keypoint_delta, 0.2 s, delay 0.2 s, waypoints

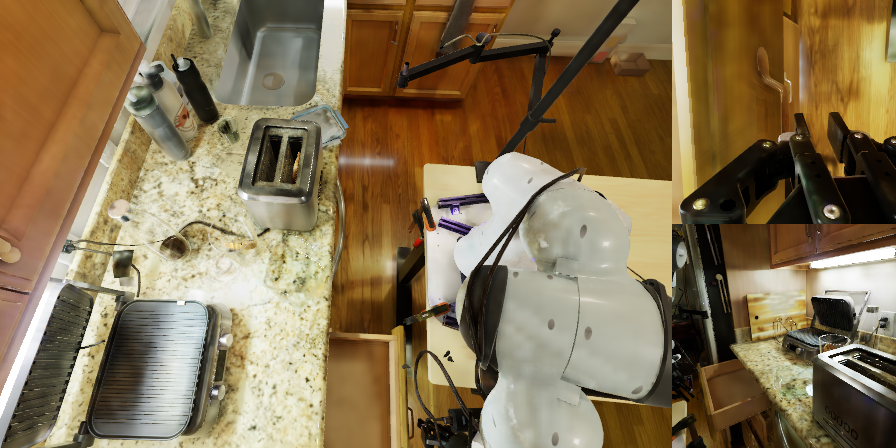R 236 973 -145, -41 87 28, 90 44 -4, 21. Camera 859, 0 91 40, 100 0 0

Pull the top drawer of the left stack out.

R492500497474482498478494498
